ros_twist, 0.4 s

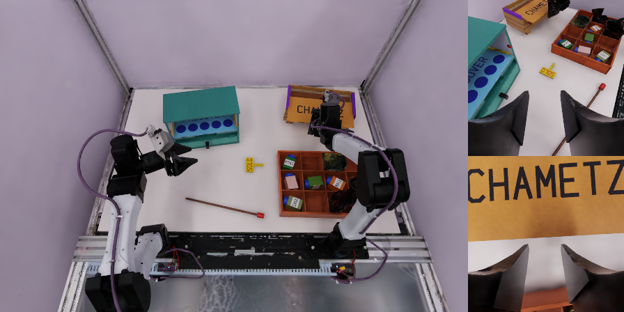R 457 -289 91, 78 -14 -61, -18 -98 -1, 46. L 236 185 262, 48 -87 -14, -87 -49 1, 43. Camera -159 29 954, 49 3 -87, 1 -100 -2

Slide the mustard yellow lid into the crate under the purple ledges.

right_twist: {linear: {x: 0.060, y: -0.022, z: 0.000}, angular: {x: 0.00, y: 0.00, z: 0.00}}
right_gripper: {position: 0.046}
left_twist: {linear: {x: 0.000, y: 0.000, z: 0.000}, angular: {x: 0.00, y: 0.00, z: 0.00}}
left_gripper: {position: 0.044}
